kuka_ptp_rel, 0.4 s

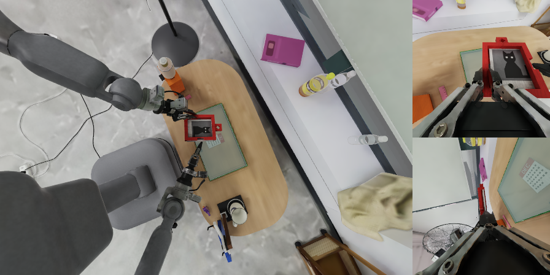R joints -66 63 -16 91 108 1 -10, 396 78 184, 68 70 -22, -20 -11 -97, 0. L joints 53 -25 22 -112 -69 13 -20, 417 206 180, 62 -33 -72, -32 -94 15, 14. Camera 411 54 841, 2 6 -100, 93 -37 0

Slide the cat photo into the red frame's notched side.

R: PTP_REL {A1 0.48, A2 0.83, A3 -0.36, A4 -0.57, A5 -0.26, A6 0.25, A7 0.23}
L: GRIP(0.0)
